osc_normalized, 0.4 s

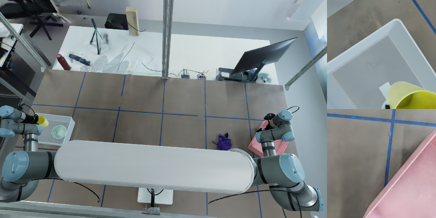R 354 -811 188, -12 4 -99, 7 -100 -5, 88. L 368 951 194, 9 -6 -99, 78 -62 11, 4. Camera -146 -22 1637, 43 0 -90, 4 -100 2

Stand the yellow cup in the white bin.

[0.000, 0.000, 0.000, 0.000, 0.000, 0.000, -1.00, -0.006, 0.004, -0.001, -0.005, 0.003, 0.002, 1.00]
